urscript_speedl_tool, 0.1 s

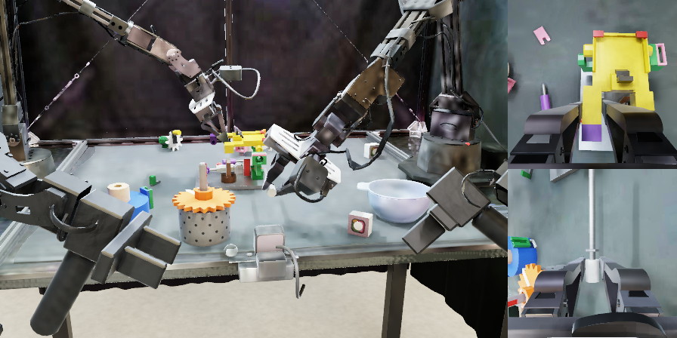R 38 299 851, -58 76 30, 80 59 5, 16. L -68 270 1106, 52 84 12, 9 9 -99, 16. Camera 369, 0 30 95, 100 0 0

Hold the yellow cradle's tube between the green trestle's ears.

speedl(in_tool([0.001, -0.001, -0.004, 0.05, 0.00, 0.03]), a=5) # right
rq_move(255) # right
speedl(in_tool([-0.004, -0.002, 0.005, -0.10, -0.01, -0.09]), a=5) # left
rq_move(255) # left
